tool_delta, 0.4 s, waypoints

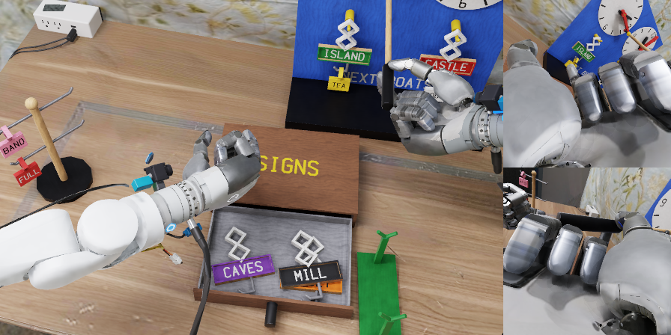R 198 589 623, -72 -31 63, 43 -90 5, 11, tips -38 -150 230, -39 -172 232, -15 -140 134, 6 -140 130, 26 -146 123. L -41 714 607, -5 0 100, 100 0 5, 50, tips -46 141 226, -46 203 228, -16 156 126, 5 157 121, 24 162 112. Camera 883, 0 80 60, 100 0 0

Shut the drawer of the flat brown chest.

R502514501500500500489t500501500i500500500r500500500 L500500500500500500502t500500500i500500500
